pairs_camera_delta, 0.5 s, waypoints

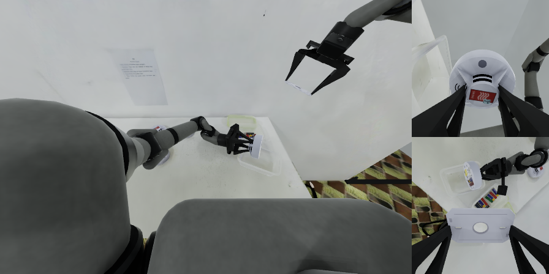R 280 -155 369, -31 67 67, -73 -62 28, 77. L 180 34 510, 88 17 -45, -18 -75 -64, 44. Base. Camera 494, -1 -70 -72

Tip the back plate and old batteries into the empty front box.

R: position x=+2 y=+0 z=+0 rotation rx=-0.1 ry=+0.1 rz=+0.5 grip=-9 | L: position x=+3 y=-5 z=-3 rotation rx=+0.3 ry=+0.6 rz=-0.9 grip=-44 | base forward=+0 left=+0 turn_left=+0.0
